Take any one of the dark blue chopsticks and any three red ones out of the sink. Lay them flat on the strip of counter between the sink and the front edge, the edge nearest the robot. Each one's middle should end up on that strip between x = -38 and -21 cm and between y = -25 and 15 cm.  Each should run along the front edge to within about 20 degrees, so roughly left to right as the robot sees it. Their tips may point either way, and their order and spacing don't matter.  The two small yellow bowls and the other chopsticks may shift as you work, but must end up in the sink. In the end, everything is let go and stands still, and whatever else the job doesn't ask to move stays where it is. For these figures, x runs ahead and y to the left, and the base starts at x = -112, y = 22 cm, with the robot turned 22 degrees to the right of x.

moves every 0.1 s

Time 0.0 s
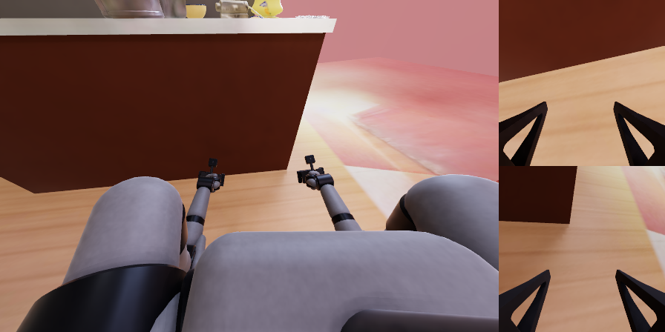C546 R581654383513565575597477502089e572603266 L443659380487568572598519499089e453603264

R500487499 L503487499500502500500 B500500502
R500471499 L503473499501504499500
R500453499 L506461498501506499500
R501445497 L506460495500506499500
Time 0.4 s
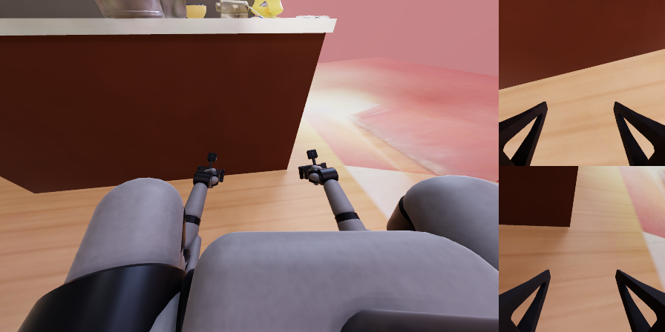C546 R581642382513566574597478503089e574602265 L445647379491567574598519495089e449603262

R501441497 L508456494500507498500
R500442496e503497504 L508452495500508498500
R500439497e503496509 L506449495501508499500
R499436499 L504448496501507499500
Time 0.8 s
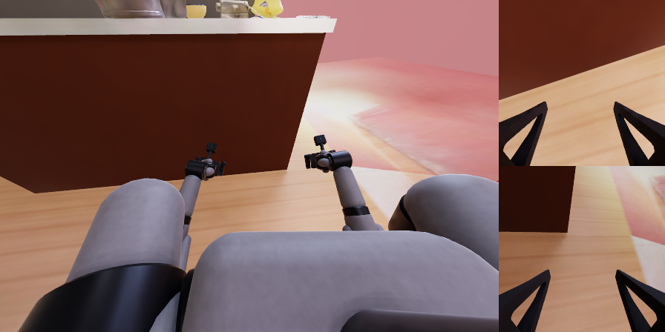C546 R581619380514566574597477502089e576601266 L450629376502567574597515484089e443601260

R497437499 L506447496501507499500
R498437498 L506445498501508499500
R499436498 L506444498502508499500
R498436498 L506444498502507499500
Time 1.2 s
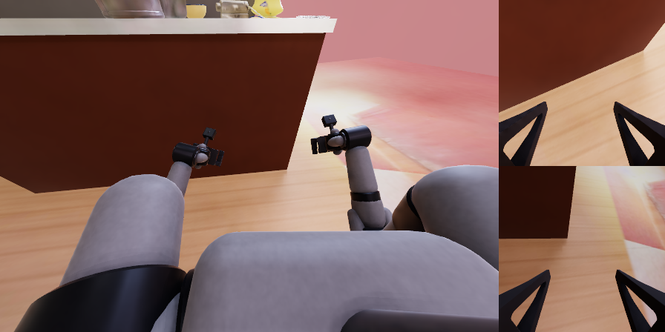C546 R581596378514566574598478502089e579595274 L454609374511566574595513473089e437596263

R498436498 L507444497501507499500
R499437498504497499500 L508444497501508499500
R504456497500501498500e516466505 L503464500502505499500
R506452498503500498500 L503463498501504499500
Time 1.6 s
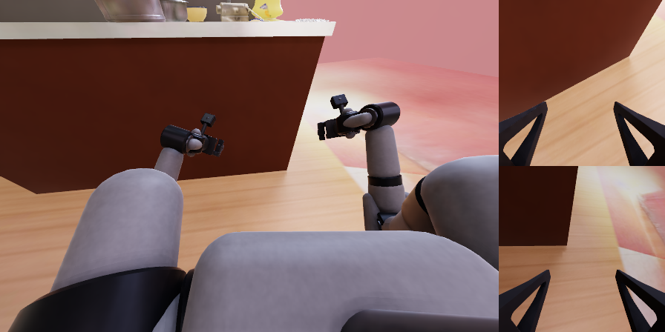C546 R586574380513563576597478502089e590582281 L462590376520565574593512465089e437586269

R499471498500500500500 L501472499e489463496
R499481497497502500500 L499482500e490464493
R499469497500499499500 L498471500500502501500
R495472497498500500500 L501477497499503500500
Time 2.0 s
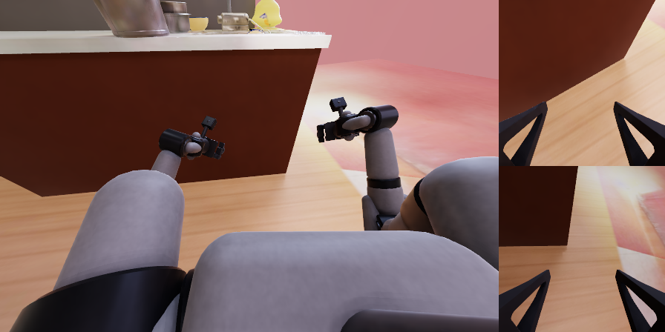C546 R587582380512564576597478503089e592590281 L464599374522565573592511463089e437591266

R499458498502498500500 L504462497500505499500
R499467498500500500500 L503469499501504499500
R499479497498502499500 L500482499
R499467498500499499500 L502471498500503500500e490461497
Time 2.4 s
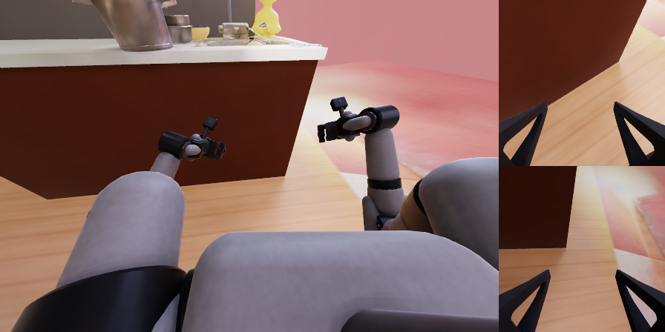C547 R583583379513564576597478502089e587590280 L463600375528564572590510457089e430590266

R495472497498500500500 L502477497498502500500e490461497
R501456498502499499500 L502461499501504500500
R499467498501500500500 L501471500
R498479497498502500500 L499482501
